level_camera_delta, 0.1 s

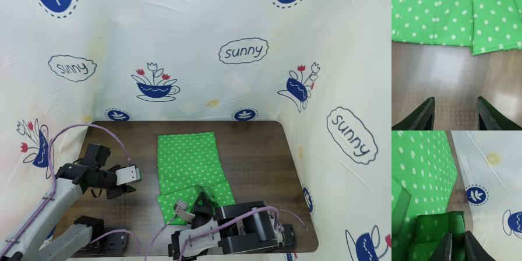R 42 779 224, 9 25 96, 25 -94 22, 10. L -219 755 258, 51 85 16, 28 2 -96, 38. Camera 880, 2 83 56, 100 -3 0

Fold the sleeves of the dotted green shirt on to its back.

R481507499505495503490 L500500500500500500501
